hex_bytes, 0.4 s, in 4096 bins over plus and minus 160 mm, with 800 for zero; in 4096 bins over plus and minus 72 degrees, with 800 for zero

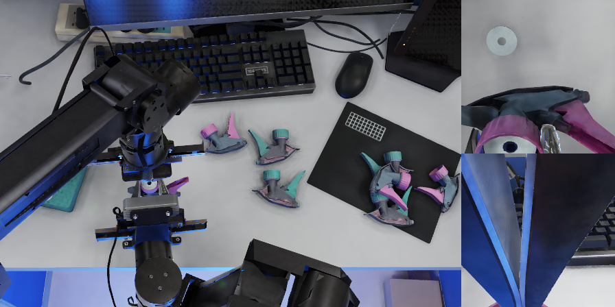R -77 764 309, -13 0 99, 99 1 13, 31. L -74 733 314, 1 100 2, 99 -1 13, 0. Camera 870, 6 90 44, 100 -7 0

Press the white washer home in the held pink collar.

81C7FC8007F18087FACC080E80F6E37FC8027FFFFF
